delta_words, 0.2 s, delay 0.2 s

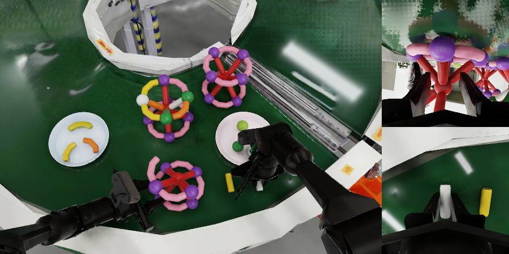R 178 803 226, 4 99 -13, -99 2 -13, 17. L -84 780 199, 80 40 46, -53 9 84, 42. Camera 838, -1 90 44, 100 1 0

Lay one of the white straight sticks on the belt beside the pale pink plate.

R right 13 down 17 near 9 tipnear 3 tipright 3 open 15 L left 28 up 5 near 21 tipnear 1 cw 1 tipleft 2 open 1
